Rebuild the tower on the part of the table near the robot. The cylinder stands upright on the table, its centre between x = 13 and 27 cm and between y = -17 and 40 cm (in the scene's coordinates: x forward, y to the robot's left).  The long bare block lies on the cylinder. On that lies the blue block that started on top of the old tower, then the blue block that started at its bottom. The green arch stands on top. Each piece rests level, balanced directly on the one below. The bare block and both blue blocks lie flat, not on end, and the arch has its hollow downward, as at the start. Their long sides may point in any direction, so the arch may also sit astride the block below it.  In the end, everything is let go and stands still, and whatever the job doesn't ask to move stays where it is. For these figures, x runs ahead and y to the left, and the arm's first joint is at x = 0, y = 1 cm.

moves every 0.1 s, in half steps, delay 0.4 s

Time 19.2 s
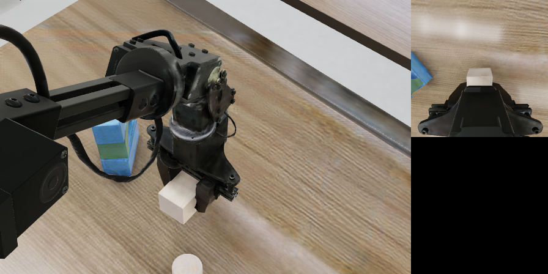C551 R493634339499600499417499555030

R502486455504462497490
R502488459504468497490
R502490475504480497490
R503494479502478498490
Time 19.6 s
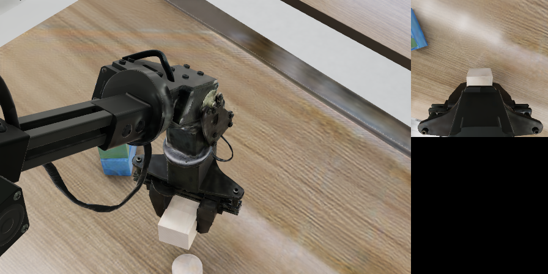C551 R492632332499600499406499533030

R501496480502470500490
R502496484502478500490
R505502493502492498490
R504508497
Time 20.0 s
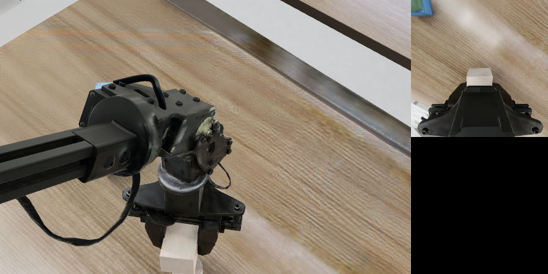C551 R491630325499600500400499510030

R502512500
R502514500
R502514500
R502510498
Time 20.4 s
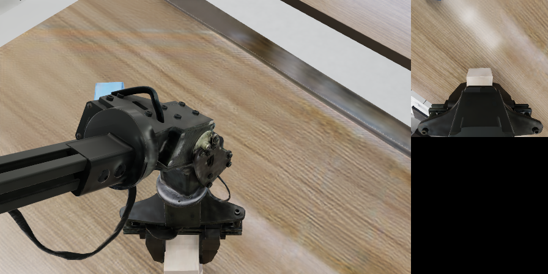C551 R492631323499600500400499501030

R502504498
hold
hold
hold
